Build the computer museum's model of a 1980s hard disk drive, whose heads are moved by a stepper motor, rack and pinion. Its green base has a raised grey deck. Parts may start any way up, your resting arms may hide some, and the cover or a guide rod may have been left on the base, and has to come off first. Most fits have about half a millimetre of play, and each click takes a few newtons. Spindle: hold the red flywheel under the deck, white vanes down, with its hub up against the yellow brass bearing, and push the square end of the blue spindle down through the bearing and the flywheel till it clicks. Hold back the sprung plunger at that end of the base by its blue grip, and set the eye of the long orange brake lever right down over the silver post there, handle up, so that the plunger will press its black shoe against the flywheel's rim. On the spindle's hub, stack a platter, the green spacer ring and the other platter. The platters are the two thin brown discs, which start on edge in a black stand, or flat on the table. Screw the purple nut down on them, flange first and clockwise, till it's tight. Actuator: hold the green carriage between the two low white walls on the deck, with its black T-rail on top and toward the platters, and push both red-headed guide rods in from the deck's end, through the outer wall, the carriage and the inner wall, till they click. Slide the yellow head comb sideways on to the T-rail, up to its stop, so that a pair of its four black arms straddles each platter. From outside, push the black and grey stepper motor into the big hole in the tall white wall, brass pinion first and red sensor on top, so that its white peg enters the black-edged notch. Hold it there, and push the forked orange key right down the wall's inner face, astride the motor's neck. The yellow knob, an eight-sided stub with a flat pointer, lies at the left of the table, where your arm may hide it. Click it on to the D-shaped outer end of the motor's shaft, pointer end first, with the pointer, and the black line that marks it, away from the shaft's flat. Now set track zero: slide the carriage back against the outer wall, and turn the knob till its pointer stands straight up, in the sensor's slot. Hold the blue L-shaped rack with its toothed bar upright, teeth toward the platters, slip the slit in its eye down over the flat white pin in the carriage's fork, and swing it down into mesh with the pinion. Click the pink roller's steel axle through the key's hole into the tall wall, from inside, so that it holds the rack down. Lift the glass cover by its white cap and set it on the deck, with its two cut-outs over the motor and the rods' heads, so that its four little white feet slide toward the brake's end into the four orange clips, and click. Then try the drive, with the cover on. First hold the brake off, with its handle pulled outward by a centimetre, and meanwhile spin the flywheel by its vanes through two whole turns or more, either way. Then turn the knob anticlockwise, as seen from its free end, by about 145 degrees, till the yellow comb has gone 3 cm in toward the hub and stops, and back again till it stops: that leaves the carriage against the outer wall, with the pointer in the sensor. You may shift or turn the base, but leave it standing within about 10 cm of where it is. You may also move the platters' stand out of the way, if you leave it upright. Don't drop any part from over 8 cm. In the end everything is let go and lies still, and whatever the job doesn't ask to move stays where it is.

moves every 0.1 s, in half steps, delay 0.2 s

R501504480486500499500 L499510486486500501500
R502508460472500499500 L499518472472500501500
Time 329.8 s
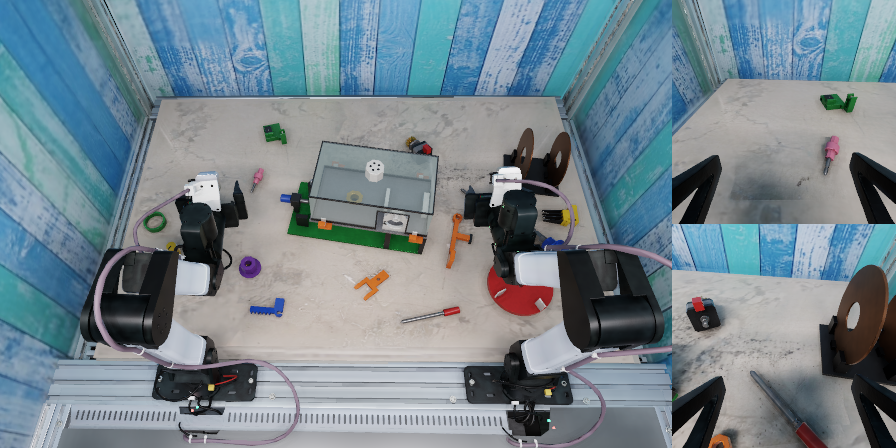C560 R581714394507536593600491496091 L429708394491521597600500509091

R499476446470500500500 L500490460472500501500
R497438446474500501500 L502458456476502501500
R492424464472500505500 L507448472472502499500
R489426475466500506500 L513452489466504498500
R485440471458500508500 L518466493454506498500
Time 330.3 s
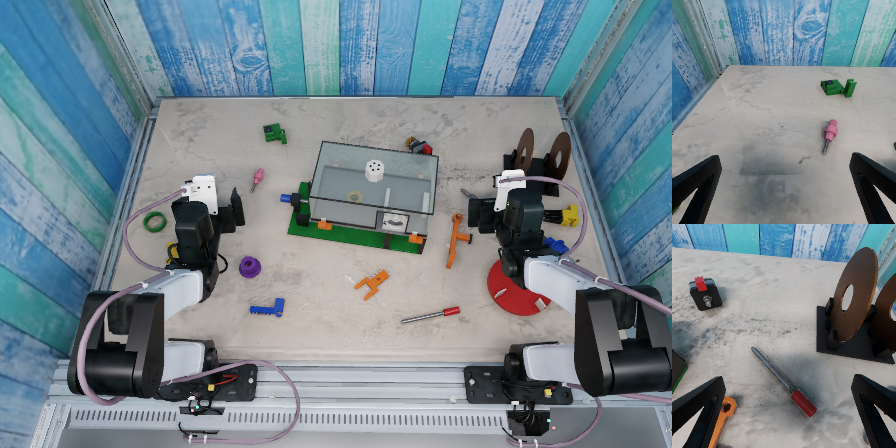C560 R581710387507548588599490498091 L428705388491531595600502509091

R484448459454500508500 L523478487448506497500
R485442441454500508500 L524474471446508495500
R486434429453500510500 L524468459448508495500
R486434415451500510500 L523466443446508495500
R485436405447500511500 L526468431444508493500
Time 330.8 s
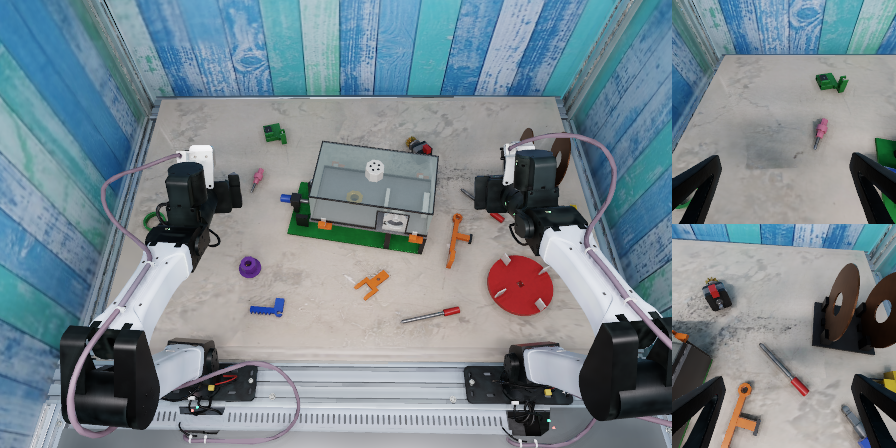C560 R580695385507565575600492498091 L430693389493551586600503506091

R485442399447500509500 L526472421440508493500
R485446399449502509500 L524480415438508493500
R488472415456502508500 L520500425446506495500
R489468443472500507500 L518492419448506495500
R490456467486500505500 L518478413448506495500
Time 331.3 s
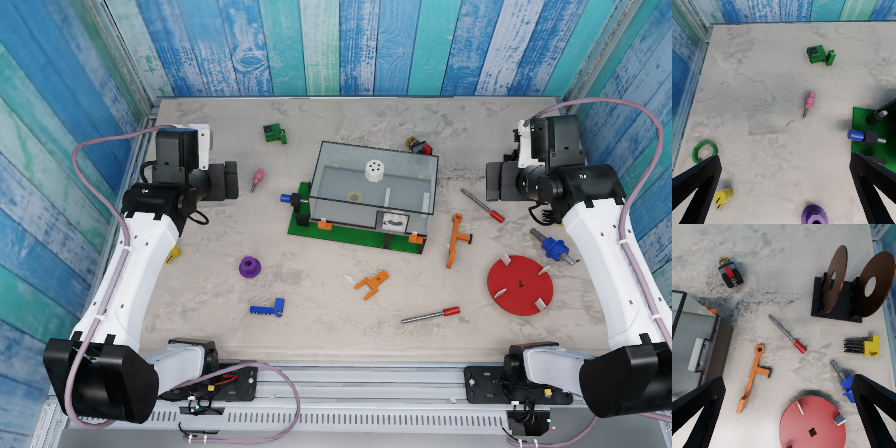C560 R578679374504580559600497498091 L433681381496571570600503502091

R489458483496498506500 L517464435464504494500
R489470487 L514470455476504495500
R491492486496498504500 L512490467484502495500
R493494488 L513492479488502495500
R493492490 L513484489494502496500
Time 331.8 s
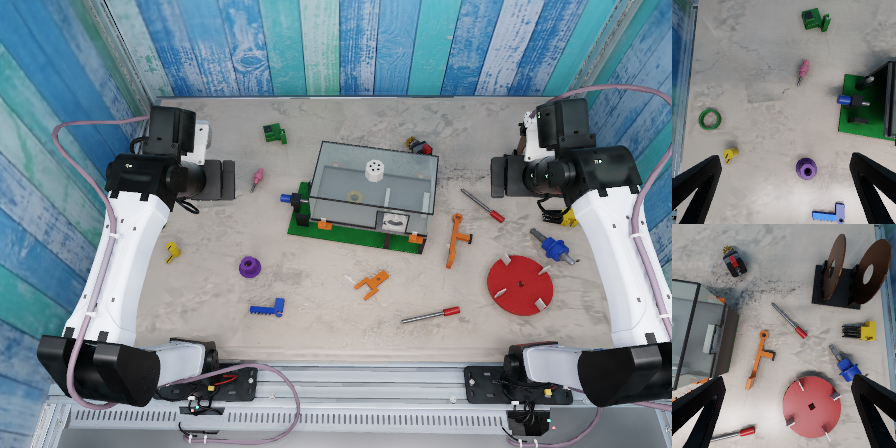C560 R578673371503584554600498498091 L435675373498583556600502500091

R492492492 L512476493498502496500
R492490494 L512476495
R496492498 L512480495498502496500
R498494498 L510486495
L508492494
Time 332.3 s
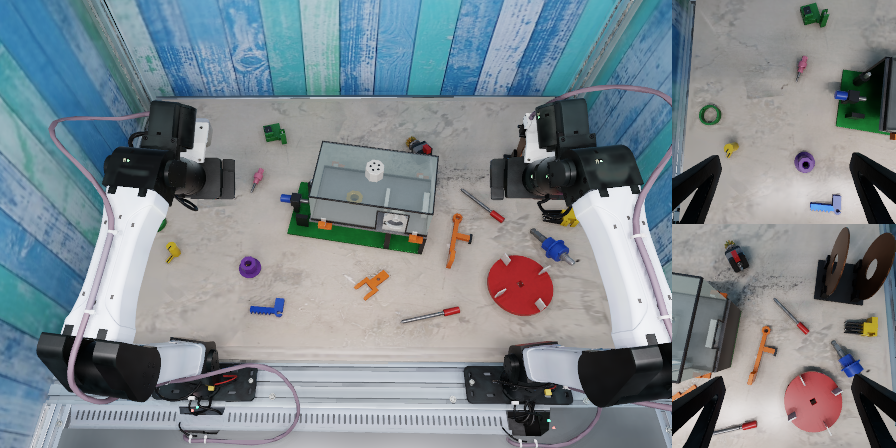C560 R577673369502585553600499498091 L436673372498584554600502500091

L508494492
L508494492
L508492492
L508492492
L508494494
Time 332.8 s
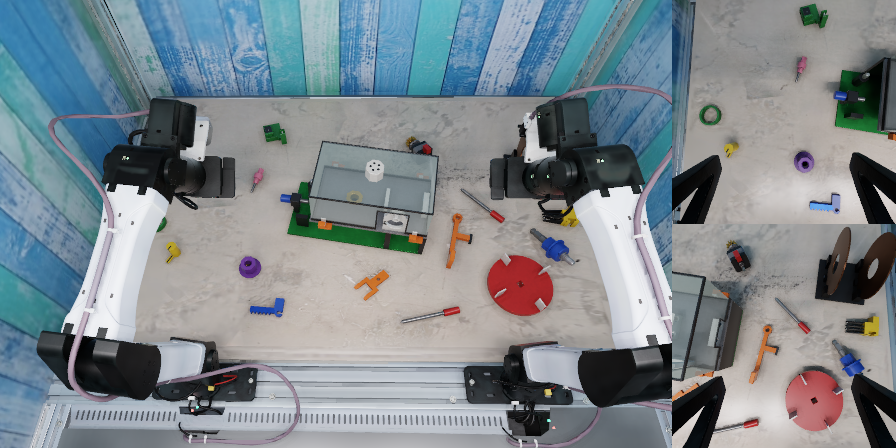C560 R577672369501585553600500498091 L436672372499584554600502500091

L506498496
L504500498
hold
hold
hold
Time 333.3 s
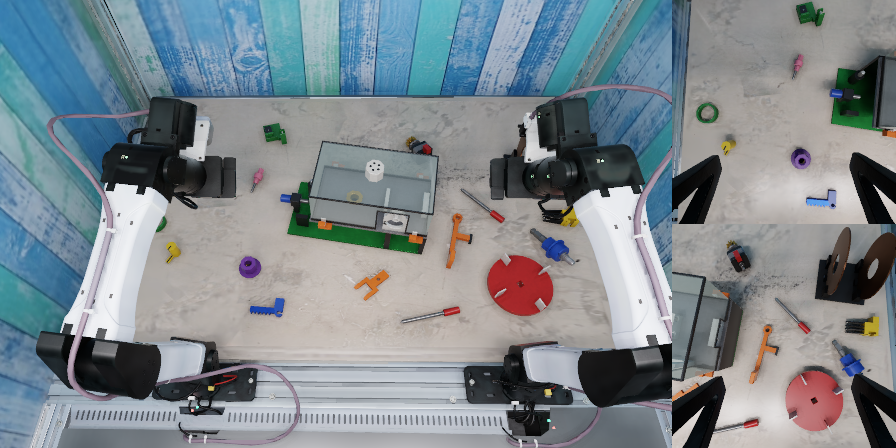C560 R577672369501585553600500498091 L437672371500585553600500499091

hold
L510492501500510498500
L522486501500518496500
L540476500498534494500
L552474499498546496500
L560470495498554496500
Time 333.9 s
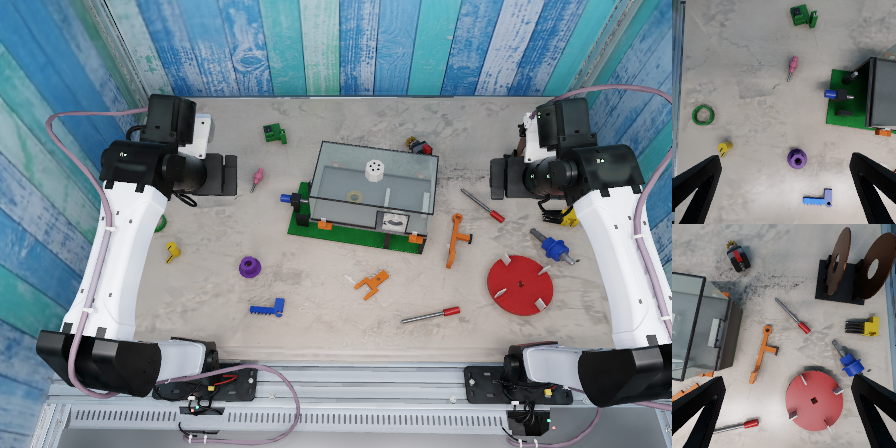C560 R577672369501585553600500498091 L439670372504585553600498496091

L565472491498558494500
L565470485498558494500
L565470483498560494500
L565470479500560492500
L563470477500560492500
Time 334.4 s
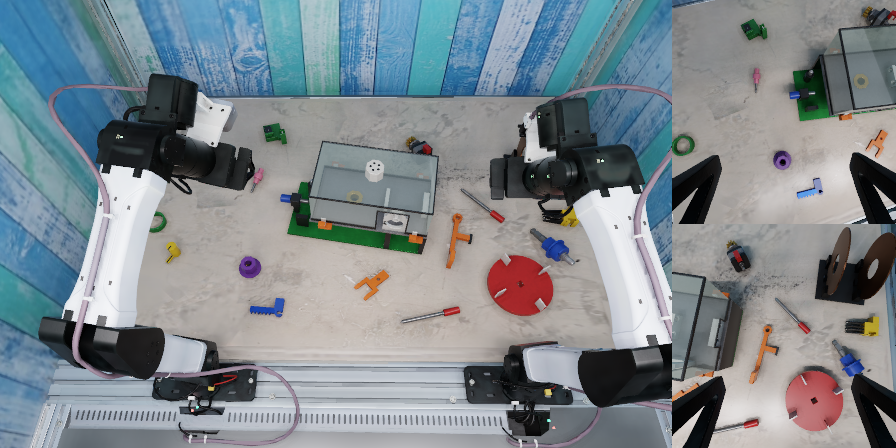C560 R577672369501585553600500498091 L449662372523583550594493468091

L563470473503560490465
L564466471505560488465
L562466469507560488481
L562466467507560486500
L565476479507560486500
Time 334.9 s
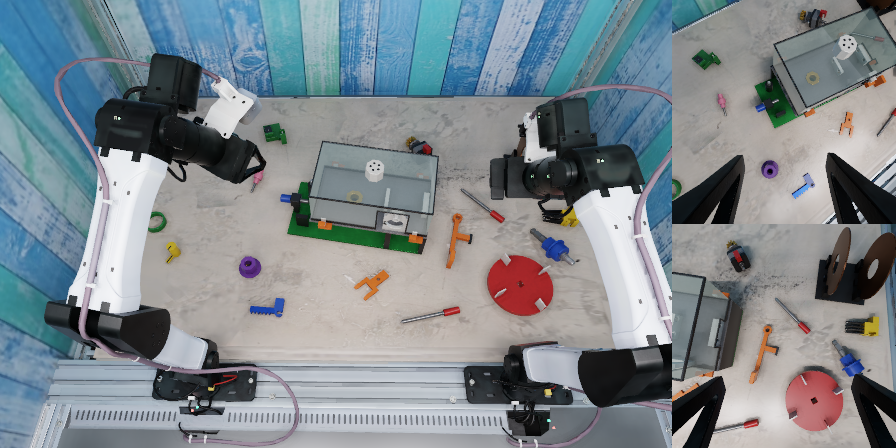C560 R577672369501585553600500498091 L461654370543580542578490439057

L567486489507560484500
L571508512507558484500
L573524528507556482500
L557522525507544484500
L558522535513542481500
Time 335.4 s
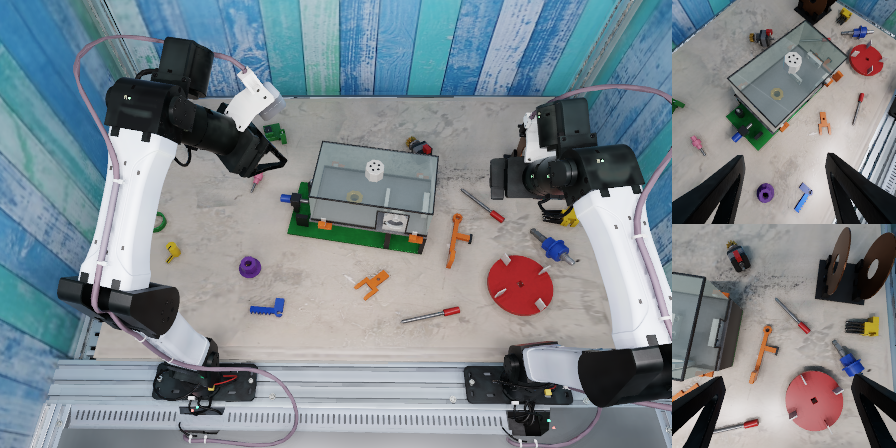C560 R577672369501585553600500498091 L472651370561575527554487417057

L564520541519544477500
L556516537517538479500
L560532541515540479500
L564538543515542475500
L554528535515536477500
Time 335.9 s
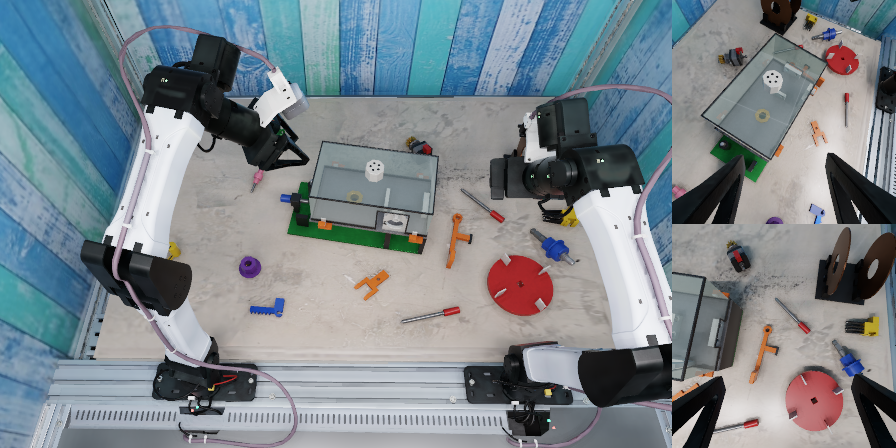C560 R577672369501585553600500498091 L482657376571569514533485407057

L558536535515538475500
L560540535518540471500
L551534527515534475500
L553544529515536473500
L557550529518538469500
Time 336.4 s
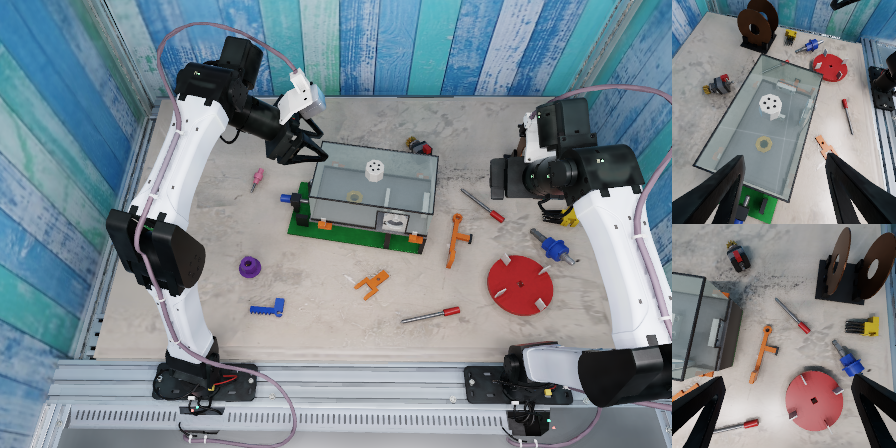C560 R577672369501585553600500498091 L491663383580560503513488402057

L547540520513532473500
L545546518513530473500
L541542512511526473500
L542540510511526473500
L540542510509522476500
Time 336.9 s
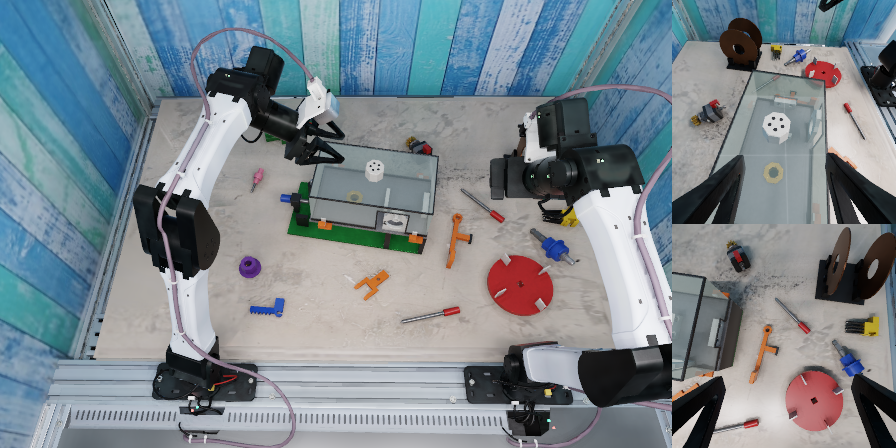C560 R577672369501585553600500498091 L499671388586550493495494400057

L528534505507518480500
L522528501505512484500
L518524497505510488500
L518528497503508490500
L518526495501506490500
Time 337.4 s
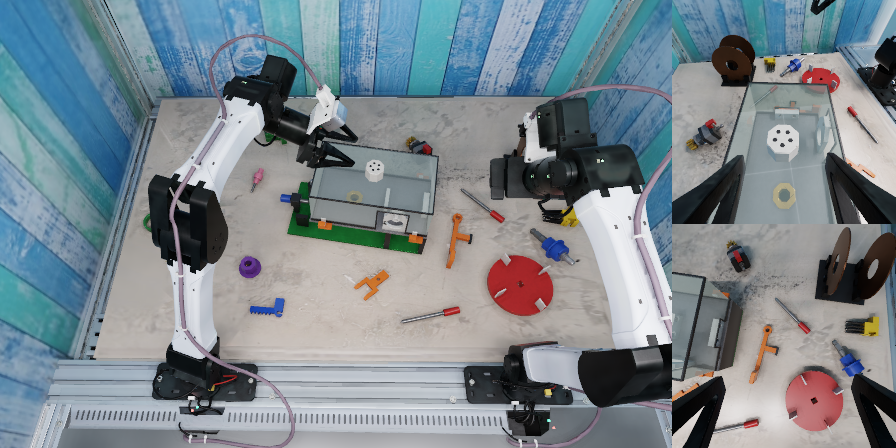C560 R577672369501585553600500498091 L505676390589543487486499401057

L516528497498506492500
L516526497498506492500
L516520497498504492500
L512522495496504492500
L508520494494504494500
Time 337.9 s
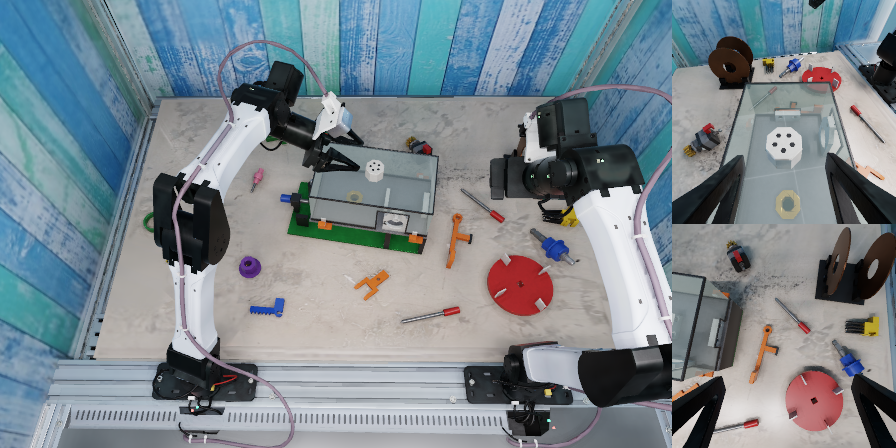C560 R577672369501585553600500498091 L508679390590542486484502401057

L504510496496504494500
L504508496496502494500
L504508496496502494500
L504508496496504494500
L502506494496504496500
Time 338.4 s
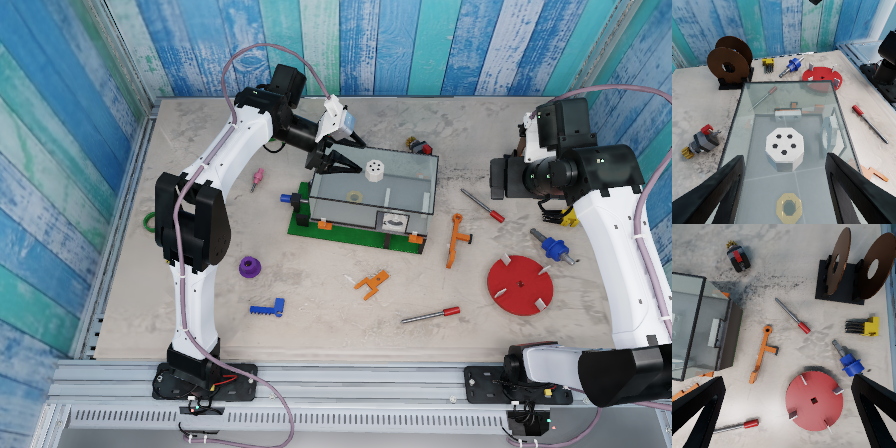C560 R577672369501585553600500498091 L508681390590541486484502401057

L502506496
L500508498
L500510498
L500510498
L498508498
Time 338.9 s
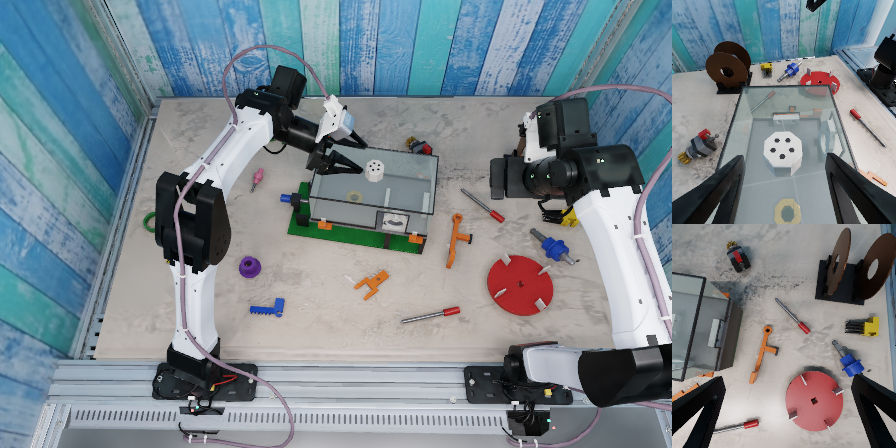C560 R577672369501585553600500498091 L509681390591538484482501402057

L498504500
hold
hold
hold
hold
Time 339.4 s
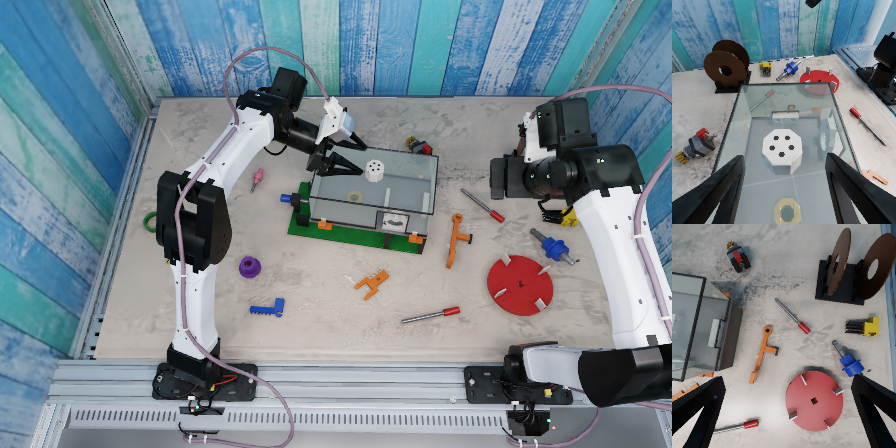C560 R577672369501585553600500498091 L509682390591539484482501402057

hold
L516510505
L528520509
L535526512498498500500
L531524514
L521522513
L517518511
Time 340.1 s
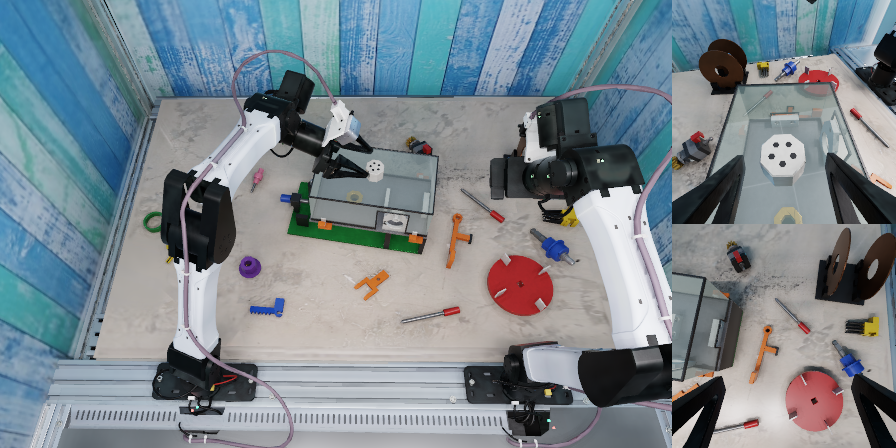C560 R577672369501585553600500498091 L512685389591538482480500402057

L516518509
L516516507
L512510507
L510510507502496502500
L506510502
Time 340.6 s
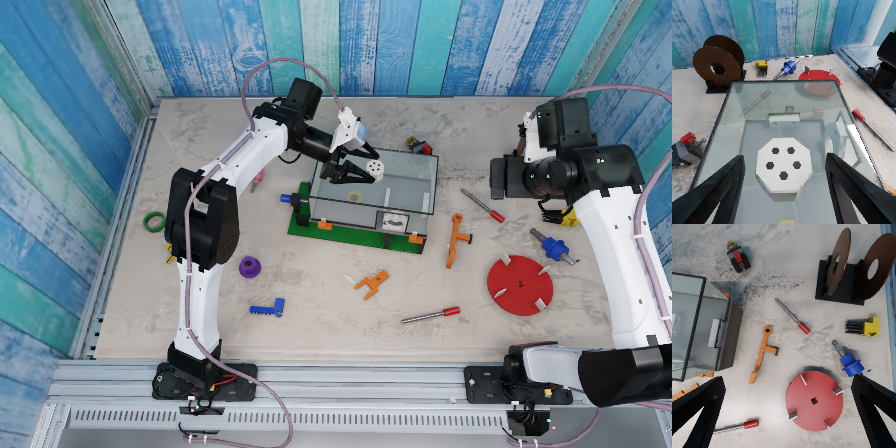C560 R577672369501585553600500498091 L515689389591537481480499402057

L506510502500498504500
L504508502
L504500504
L502500506
L502500506
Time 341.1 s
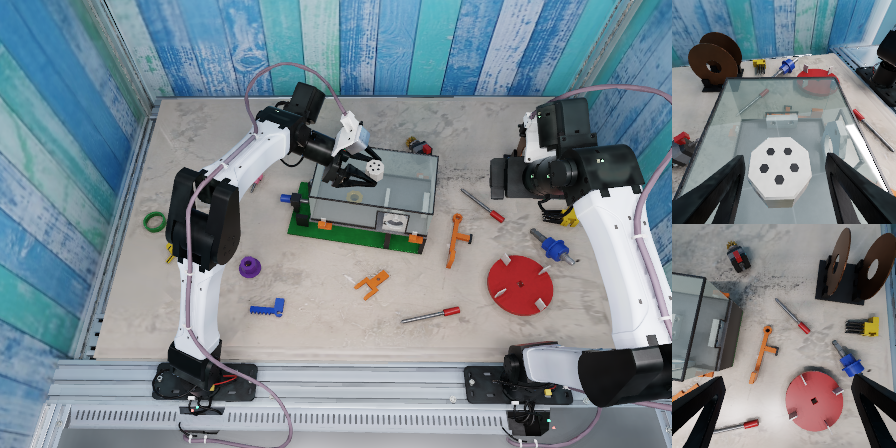C560 R577672369501585553600500498091 L516690388591537480480498402057

L502500506
L502500506502496504500
L502500506
L502500506
L502498506
L500496506
L500496504
L502494504
L502494504
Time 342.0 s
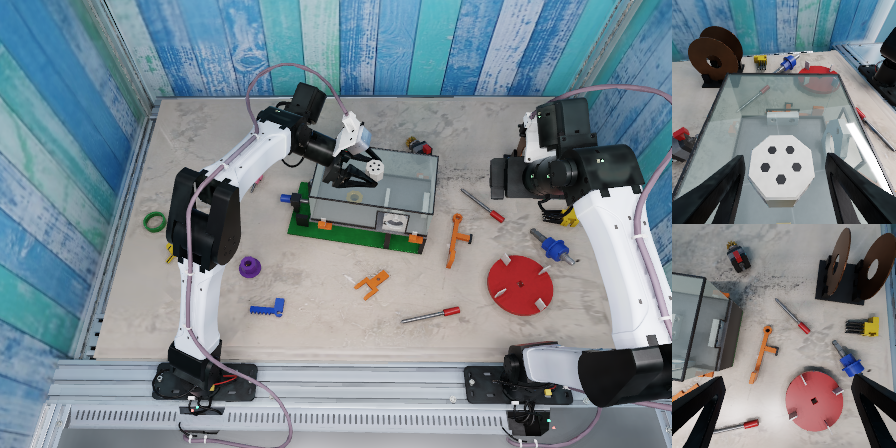C560 R577672369501585553600500498091 L516691388590539481481497402057

L502494502
L500494502
L500494502
L500494500
L500494500
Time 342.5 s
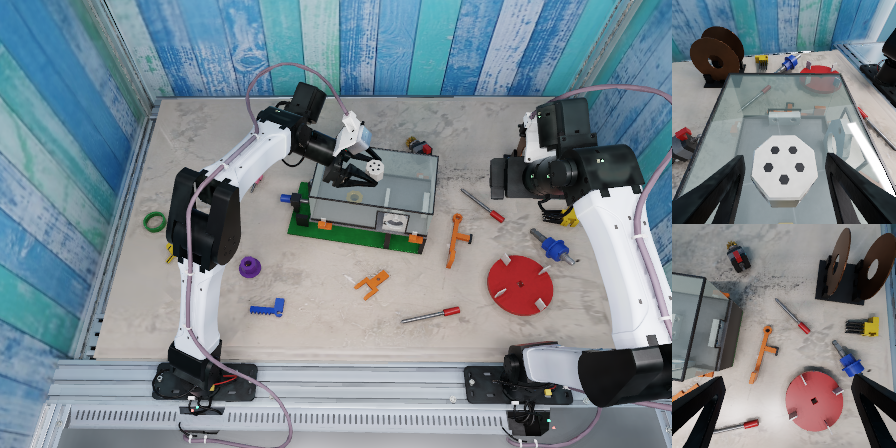C560 R577672369501585553600500498091 L517691389590539482481498402057

L500496500
L500496500
L500496500
hold
hold
hold
L500498500500500500476
L500498500500500500476
L500498500500500500487
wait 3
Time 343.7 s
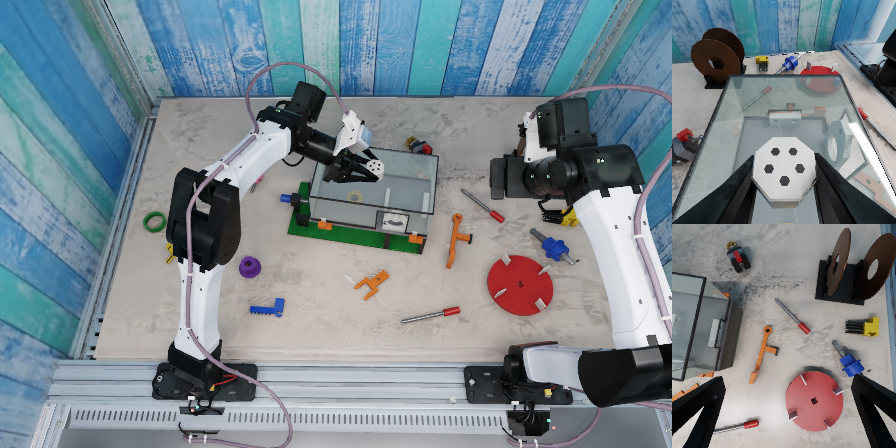C560 R577672369501585553600500498091 L517691389590539482481498402037

L500498500500500500464
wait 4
L510492495502502496490
L518488491502506492490
L525484487503506490490
L529482487503508490490
L533484486503506490490
L537488486502506492490
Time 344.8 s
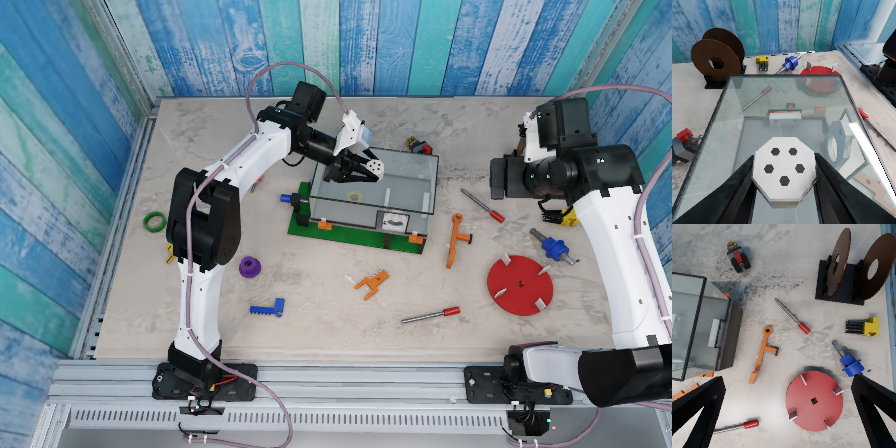C560 R577672369501585553600500498091 L517691389590539482481498402037

L535490486502506494490
L535492488502504494490
L529494489
L516496497500500496490
L506498502
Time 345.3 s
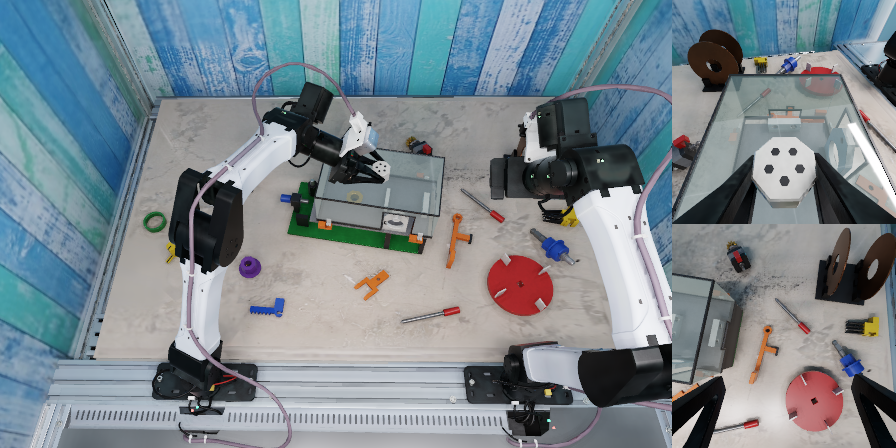C560 R577672369501585553600500498091 L520691388590540482481499402037

L502502504500498498490
hold
hold
hold
hold
hold
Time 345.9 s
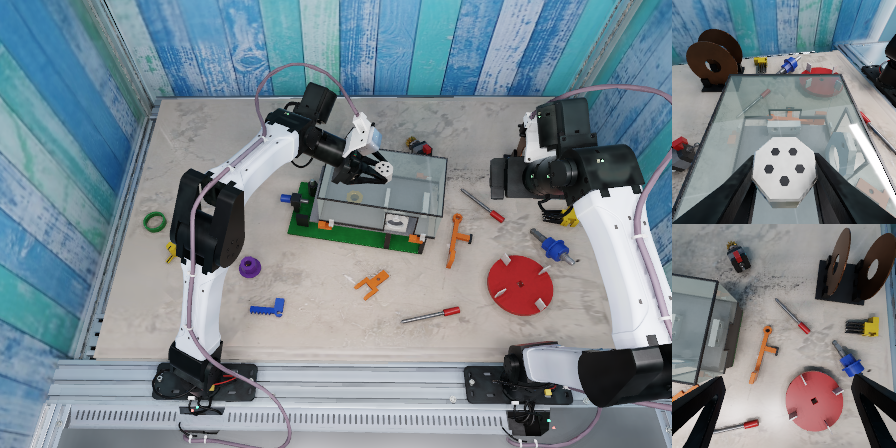C560 R577672369501585553600500498091 L521691388590540482481498402037

hold
hold
hold
hold
L498490494498502500490
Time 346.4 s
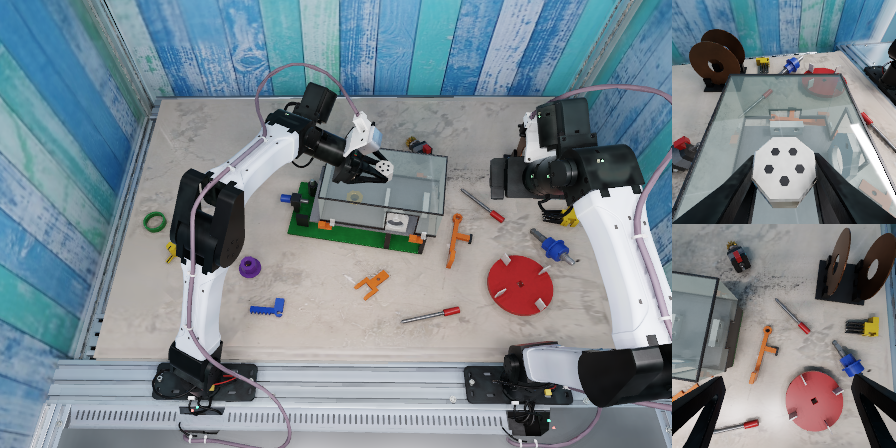C560 R577672369501585553600500498091 L521691388590540483482499402037

L496480492494502502490
L495470490492502502490
L493460488492502504490
L493436486490502503490
L493412484490502503490
L495396482488504501490
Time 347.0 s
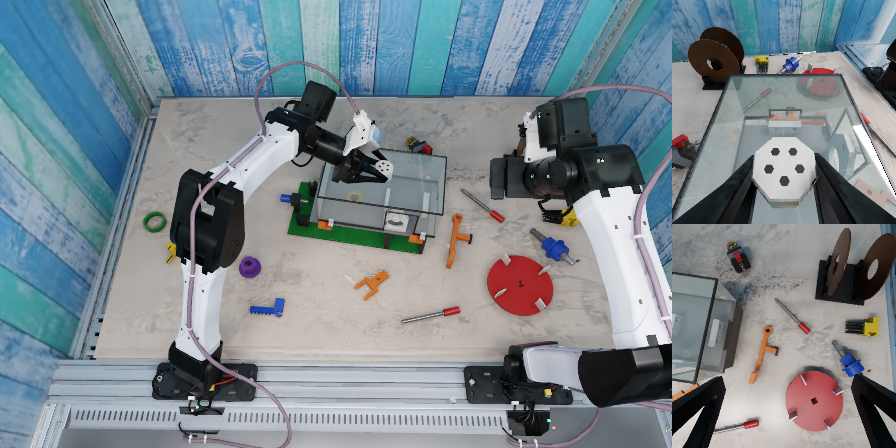C560 R577672369501585553600500498091 L521690388589541483483496402037

L493396480488504499490
L499398488494504496490
L502398496502504492490
L502426496500504494490
L499456490496504496490
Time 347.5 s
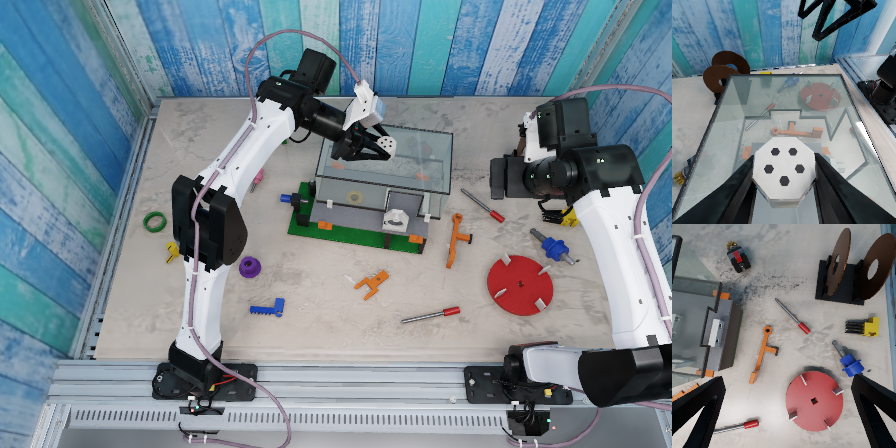C560 R577672369501585553600500498091 L521671389590542484483499401037

L495486482488504499490
L495496484488504499490
L497492486490504497490
L497488488494504498490
L499486490494504496490
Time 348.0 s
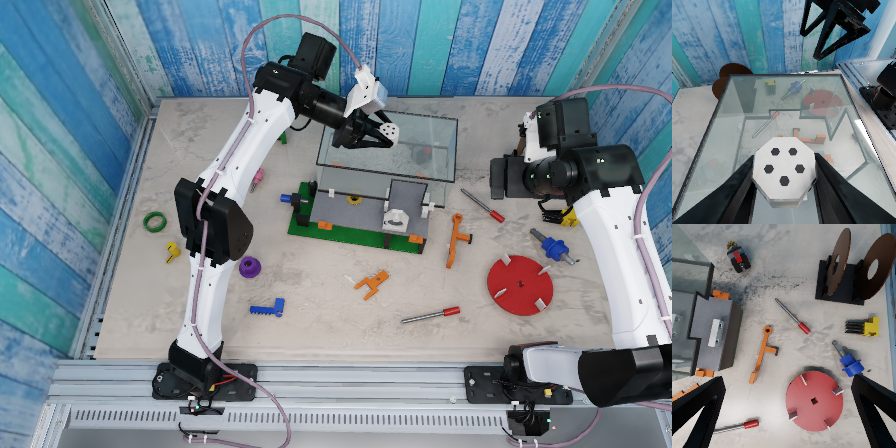C560 R577672369501585553600500498091 L522665390590541485483501401037

L498486492498504496490
L500486492498504494490
L500488492500504496490
L500492496
L500494498
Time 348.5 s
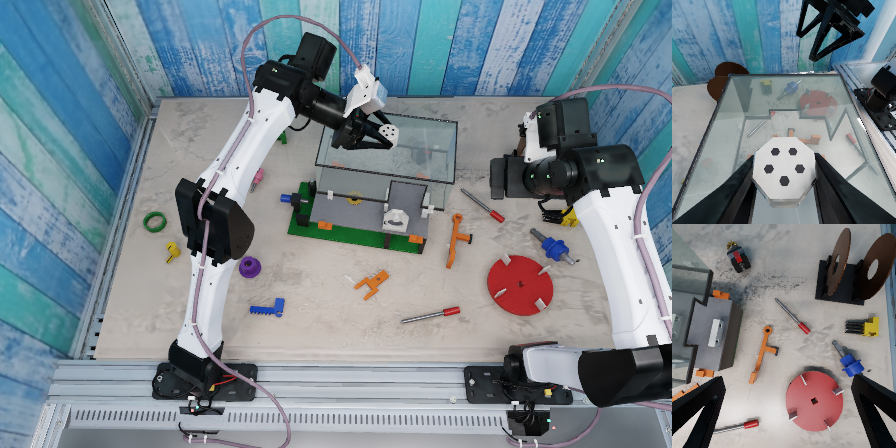C560 R577672369501585553600500498091 L521664389590541483482498402037

hold
hold
L500504502
hold
hold
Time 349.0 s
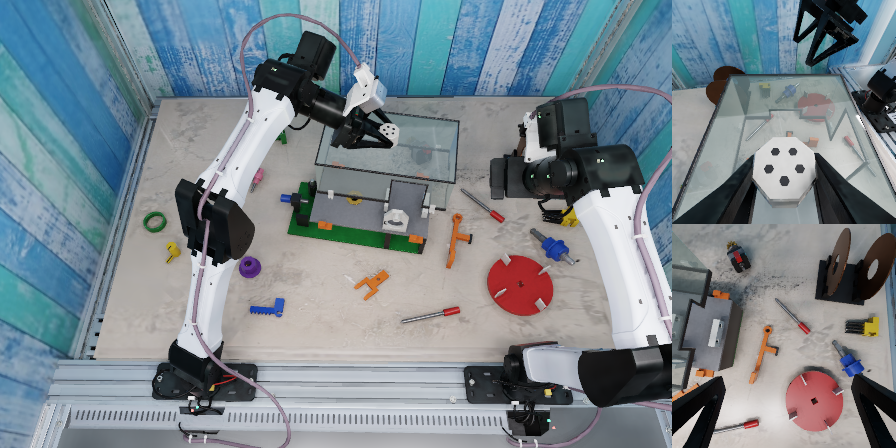C560 R577672369501585553600500498091 L521663388590540482481498402037

hold
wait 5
L483492515500490502490
L466484530502482506490
L446474543502470508490
L425466556503460510490
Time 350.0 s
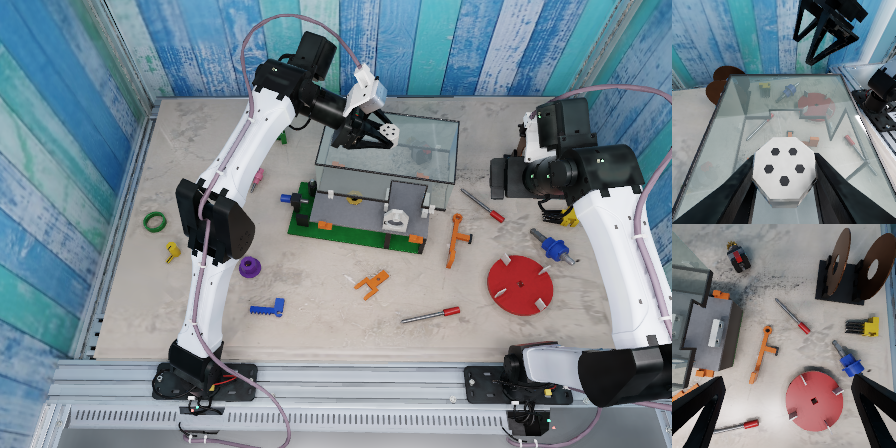C560 R577672369501585553600500498091 L521664388590540482481498402037

L421462558503458512490
L417456558507456512490
L419448554511456511490
L425442548513458511490
L425450554516458509490
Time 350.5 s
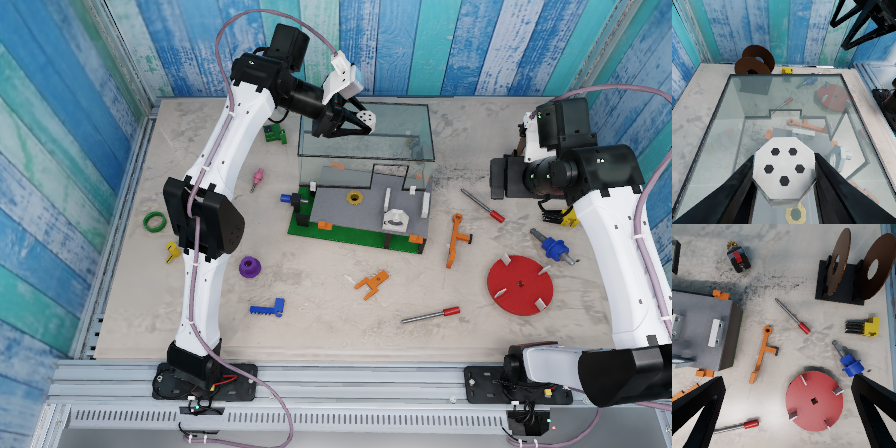C560 R577672369501585553600500498091 L510665399589545497500493400037

L429464562518458507490
L428476572518456507490
L441478559518462507490
L439480563518462505490
L435478565520460505490
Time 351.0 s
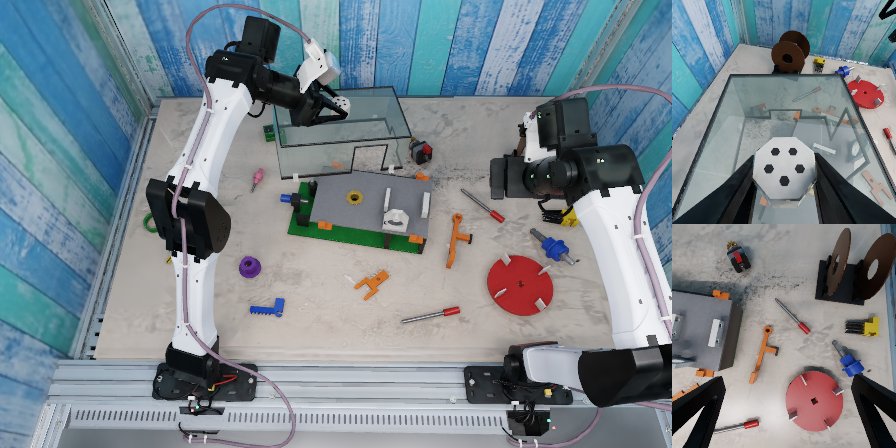C560 R577672369501585553600500498091 L498666409585550514520492402037

L424474570522458505490
L433464561524462505490
L429462562524462505490
L425462560524460505490
L417466564524456505490
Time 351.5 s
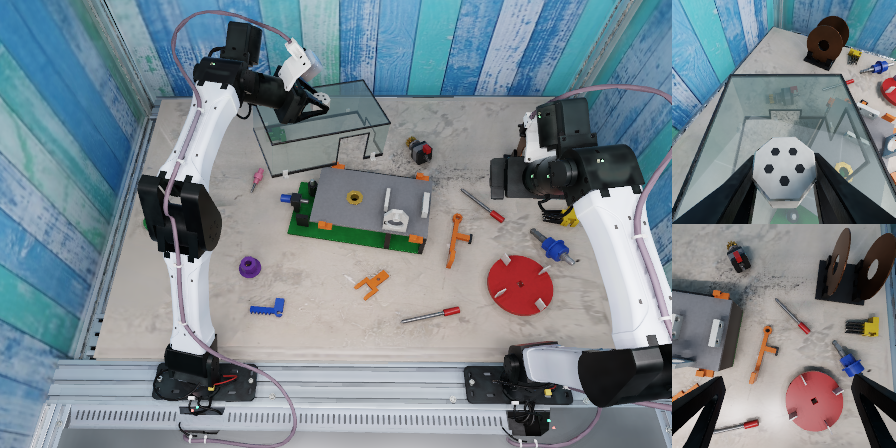C560 R577672369501585553600500498091 L488672419580554527537492407037

L427460554524460503490
L421458556526458503490
L417454556528458503490
L407452559528454505490
L421444552528460505490
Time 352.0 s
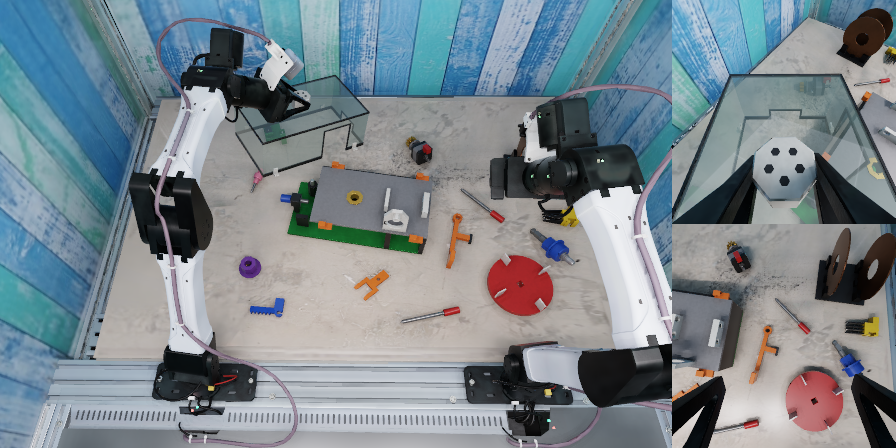C560 R577672369501585553600500498091 L478678426573556539552492415037

L415446552530458506490
L411448550530456504490
L401452551530452504490
L415442548530458506490
L407436547532456506490
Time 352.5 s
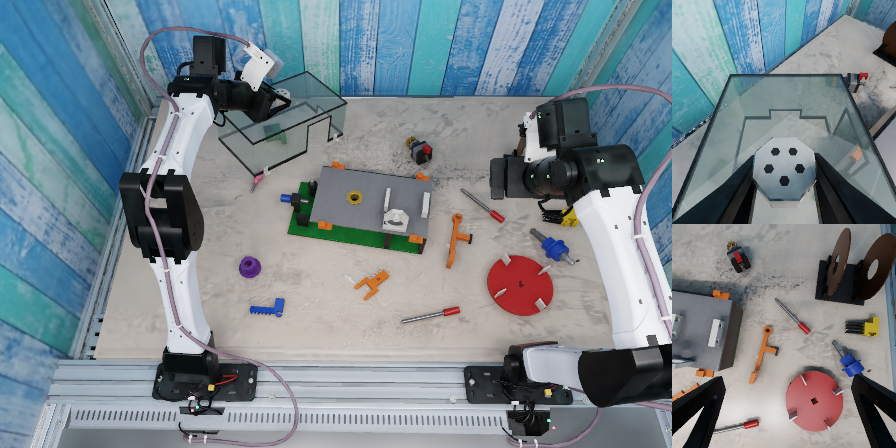C560 R577672369501585553600500498091 L466683433565557551565493425037

L404434545534454506490
L392442545532450504490
L408436539532458506490
L404434539534456506490
L400432539536454506490
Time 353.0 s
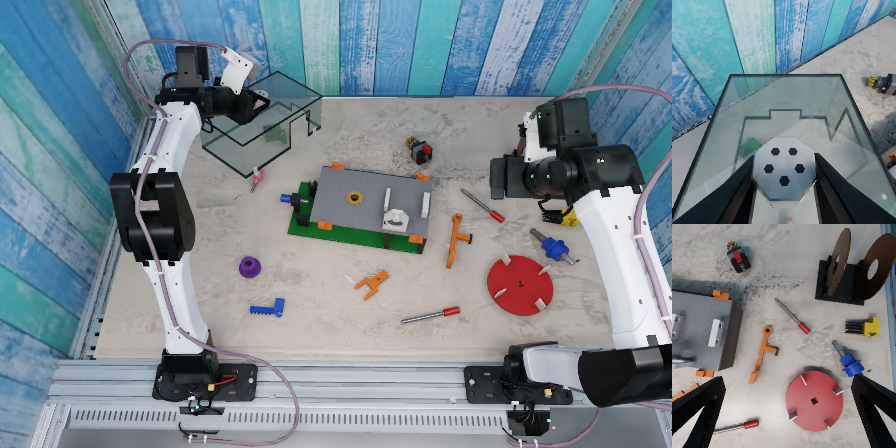C560 R577672369501585553600500498091 L453688437554557562578494438037

L390436538536450506490
L404428533534456506490
L400430537536456506490
L400436537538456506490
L394448539538452506490
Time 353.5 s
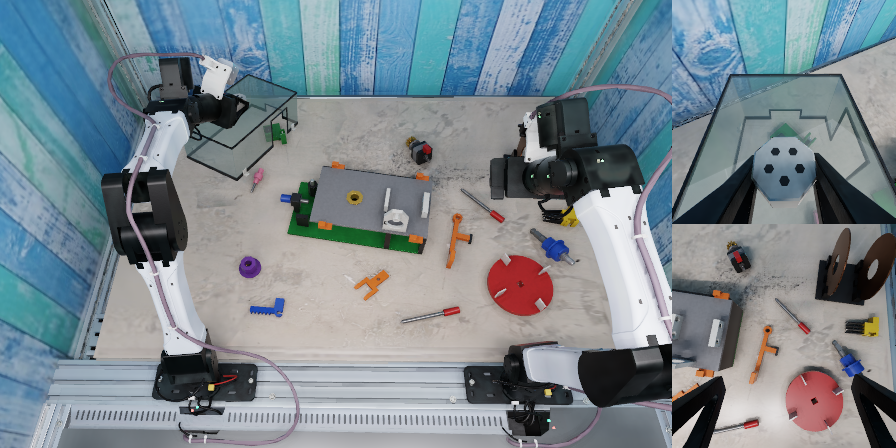C560 R577672369501585553600500498091 L440693441543557570587494452037

L406444535536456508490
L400446535536456508490
L396452537538456508490
L388468536538452508490
L398468533534456508490
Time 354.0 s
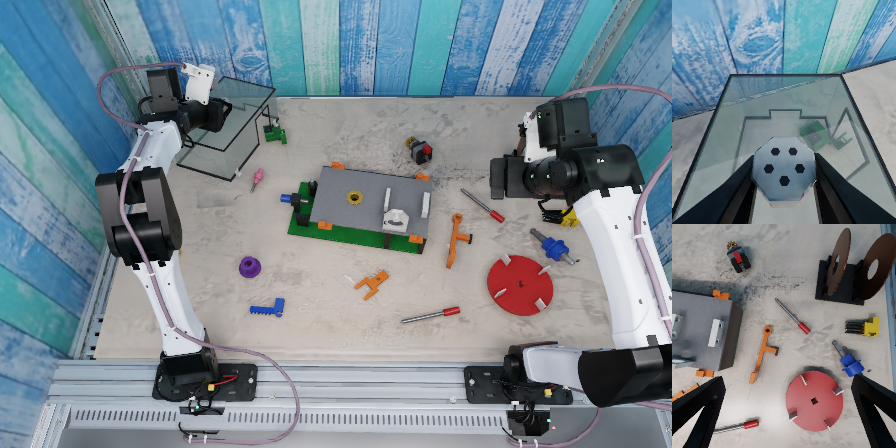C560 R577672369501585553600500498091 L428697443532554578593495465037

L396476529534454508490
L394486529534454508490
L393500527532454506490
L399500525528456505490
L413500522528462507490
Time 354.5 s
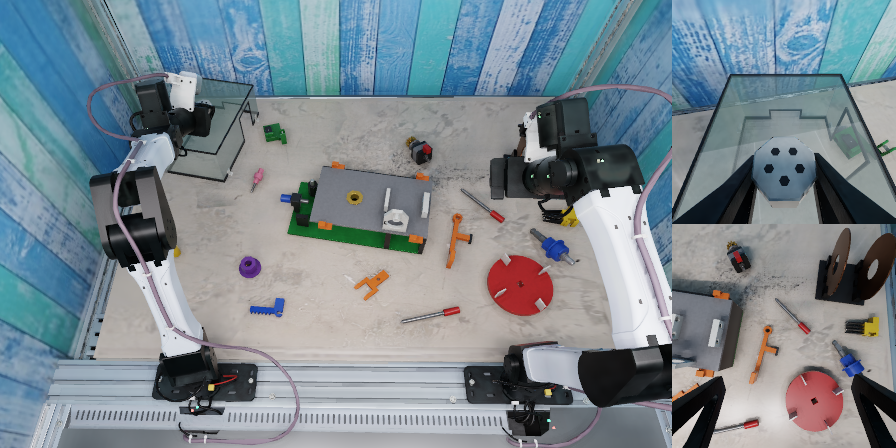C560 R577672369501585553600500498091 L417702444521549585598496479037

L429494520528466509490
L441490519528470509490
L445494517524472509490
L445494513522472509490
L447496511520474507490
